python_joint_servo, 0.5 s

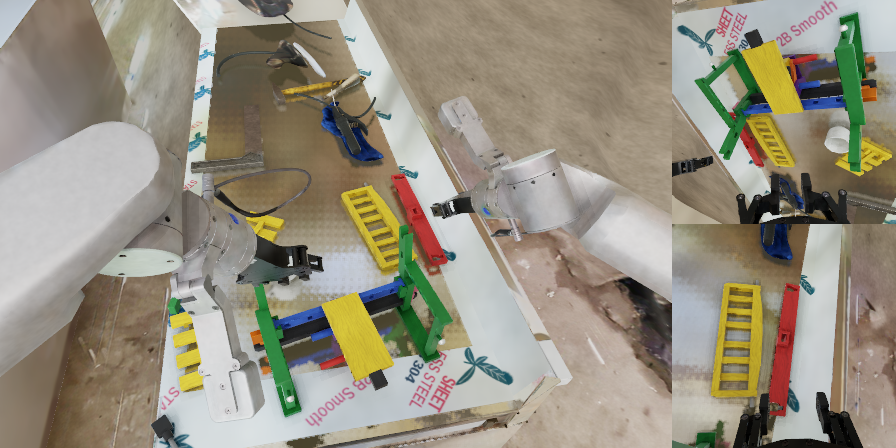R joints 95 45 -82 -89 123 52 -54, 613 -206 184, 70 2 -72, 21 -96 18, 44. L joints -143 40 119 -96 -13 -40 -54, 441 79 265, 35 -39 -85, 15 92 -36, 21. Camera 121 71 694, 68 -10 -73, -15 -99 0
right.servo_j([1.656, 0.784, -1.430, -1.548, 2.140, 0.916, -0.936])
right.gripper.move(0.044)
left.servo_j([-2.493, 0.692, 2.071, -1.684, -0.234, -0.704, -0.950])
left.gripper.move(0.021)

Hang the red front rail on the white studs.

right.servo_j([1.568, 0.562, -1.465, -1.082, 2.263, 0.946, -0.871])
right.gripper.move(0.045)
left.gripper.move(0.022)
